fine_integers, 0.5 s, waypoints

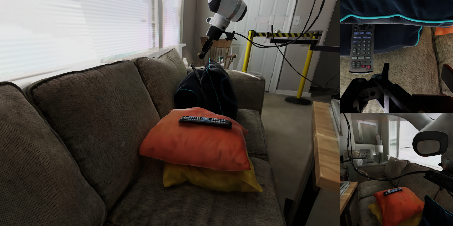R 701 -264 420, 38 18 -91, -29 95 7, 76. Camera 217 790 570, 51 -77 -40, -83 -55 1
70126,-26352,41960,-3857,26922,1800,7645

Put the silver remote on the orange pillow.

74127,-33604,39822,-4405,25510,1802,7550
